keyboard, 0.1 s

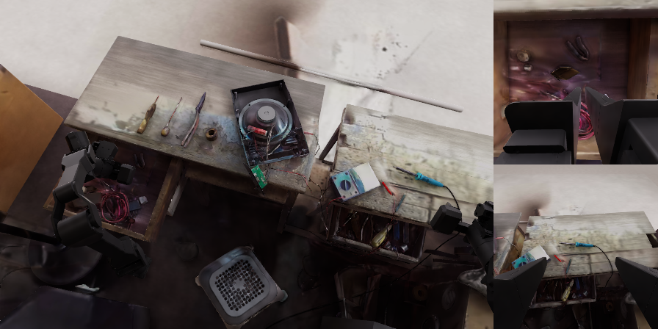R 535 762 211, 24 62 75, 95 1 -32, 86. L -451 1022 434, 6 94 34, 96 4 -28, 6. Camera 1062, 0 91 41, 100 0 0

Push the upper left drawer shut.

L> a8 f6 s25 x4
